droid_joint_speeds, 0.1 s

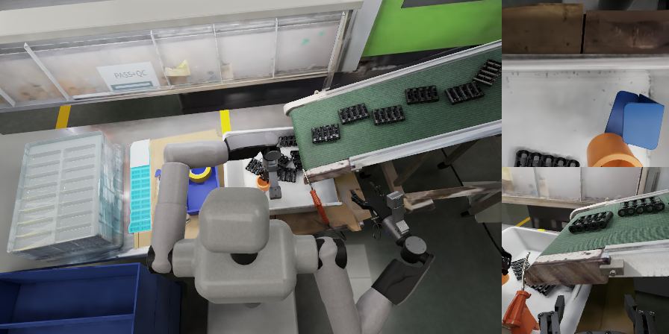R joints -48 16 71 -121 39 20 66, 263 -426 274, 90 36 -24, 37 -93 0, 70. L joints -98 -3 114 -73 -12 -14 -68, 384 -98 117, -1 -3 -100, -9 100 -2, 11. Camera -179 -27 1287, 48 1 -88, -2 -100 -2

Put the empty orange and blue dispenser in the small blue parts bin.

[0.00, 0.00, 0.00, 0.00, 0.00, 0.00, 0.00, 0.00, -0.41, 0.62, -0.11, -0.56, -0.26, 0.02, -0.29, 1.00]
